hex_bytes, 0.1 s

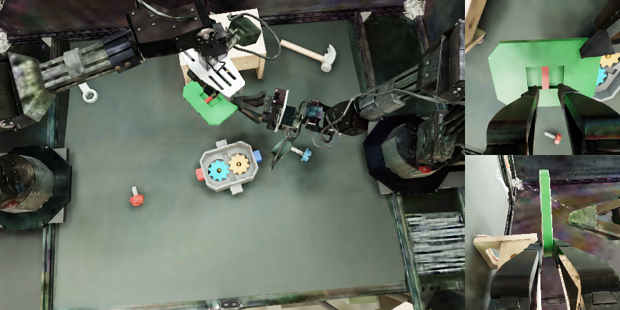R 2 667 299, -98 0 20, 0 -100 0, 9. L -51 629 308, 0 100 0, 67 -1 -74, 18. Camera 810, -1 97 26, 100 1 0

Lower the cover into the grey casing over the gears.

800800800800800800FFF8037F9824800800800B6F
